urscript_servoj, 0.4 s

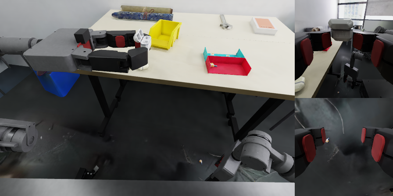R joints 113 -67 37 103 32 -97 7, 361 -361 206, 1 0 -100, -73 68 0, 106. L joints -135 -81 99 -100 -99 82 34, 494 9 898, -6 -100 -1, -100 6 0, 36. Torso joints 150. Base. Camera 138 0 1093, 67 2 -74, 2 -100 -1
servoj([1.9734, -1.1665, 0.6387, 1.7938, 0.5558, -1.7002, 0.1223]) # right
rq_move(0) # right
servoj([-2.3588, -1.4180, 1.7313, -1.7486, -1.7361, 1.4243, 0.5868]) # left
rq_move(169) # left
set_torso([0.150])
set_base([0.000, 0.000, 0.0000])

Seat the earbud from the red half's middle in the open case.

servoj([1.9737, -1.1654, 0.6387, 1.7938, 0.5570, -1.7006, 0.1223]) # right
servoj([-2.3597, -1.4180, 1.7313, -1.7482, -1.7361, 1.4243, 0.5863]) # left
rq_move(192) # left
set_torso([0.122])
set_base([0.000, 0.000, 0.0001])
